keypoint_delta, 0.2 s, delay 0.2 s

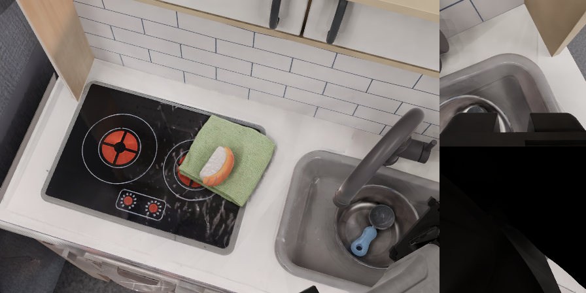R 261 776 139, 23 86 46, 78 12 -62, 5. Camera 812, 0 93 36, 100 0 0

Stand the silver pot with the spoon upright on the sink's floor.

R498506501502502496494501502
